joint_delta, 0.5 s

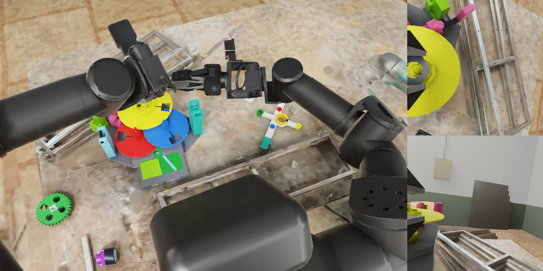R joints -53 -43 51 -72 -136 47 8, 568 -88 235, 39 92 -7, 11 -12 -99, 29. L joints 69 157 73 -98 162 1 76, 535 21 268, 49 9 -87, 19 -98 0, 35. Camera 12 44 877, 48 -18 -86, -35 -94 0

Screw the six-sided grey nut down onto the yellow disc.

R521557487555490498497499 L503505496505495494501465
